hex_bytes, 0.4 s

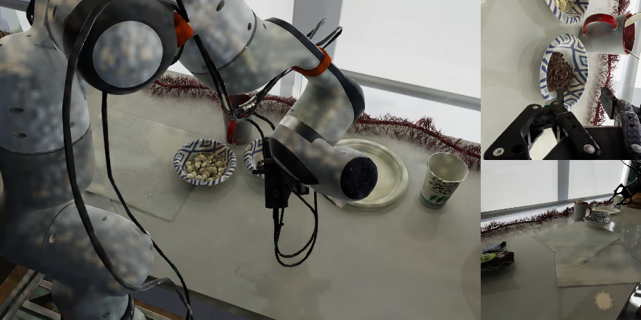R 105 797 744, -23 65 72, -5 -75 66, 50. Camera 912, 0 73 68, 100 0 0

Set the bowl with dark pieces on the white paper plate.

7C95EB95672C77076C6FE
